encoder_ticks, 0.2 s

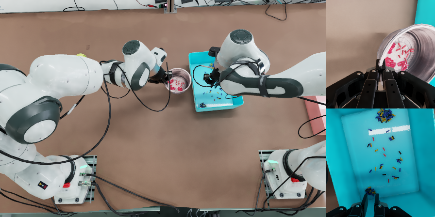R joints 34 2 7 -135 3 137 47, 371 -188 158, -3 3 -100, -14 -99 -3, 16. L joints -33 21 -13 -124 -24 158 -28, 418 47 113, 2 -35 -94, 6 -93 35, 6. Camera -20 55 1069, 30 1 -96, -3 -100 -2
2432,2074,2130,515,2085,3607,2580,16,1674,2285,1895,641,1779,3843,1725,6

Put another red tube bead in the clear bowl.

2429,2119,2122,422,2029,3743,2588,16,1674,2285,1895,641,1779,3843,1725,0
